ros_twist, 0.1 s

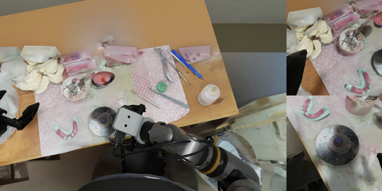R 186 64 98, 26 71 -65, 94 -35 -1, 81. L 225 279 203, 72 -30 -63, -34 -94 6, 82. Camera 99 0 761, 24 0 -97, 0 -100 0

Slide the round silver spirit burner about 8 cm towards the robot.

finished: true
